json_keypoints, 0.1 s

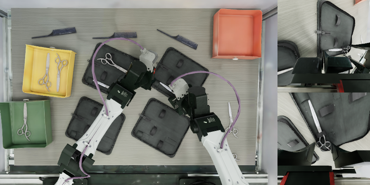R 391 -216 24, 36 18 -92, 61 -79 8, 56. L 485 -86 21, 33 -64 -69, -41 -76 51, 0. Camera 450 -5 844, -3 -2 -100, 1 -100 2
{"right": {"points": [348.6, -238.0, 134.2, 368.2, -185.7, 21.3, 414.4, -246.1, 27.1]}, "left": {"points": [445.4, -9.5, 103.9, 480.9, -94.0, 25.8, 489.1, -78.9, 15.7]}}

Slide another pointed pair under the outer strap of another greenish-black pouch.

{"right": {"points": [350.6, -232.1, 131.6, 370.4, -185.0, 17.4, 412.8, -240.8, 23.5]}, "left": {"points": [444.1, -9.6, 99.1, 477.6, -93.1, 18.9, 485.8, -77.8, 8.9]}}
